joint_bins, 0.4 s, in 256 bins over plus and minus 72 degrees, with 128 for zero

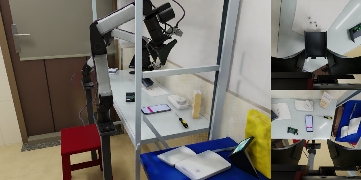R joints -12 86 110 -88 -6 -10, 271 -353 301, 46 1 -89, 0 -100 -1, 87. L joints -34 126 111 -65 6 22, 359 64 74, 8 -18 -98, -83 -55 3, 74. Camera -158 -1241 530, 31 88 -36, 94 -33 0

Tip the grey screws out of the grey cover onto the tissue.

128 128 128 128 128 128 255 126 141 151 114 125 128 98
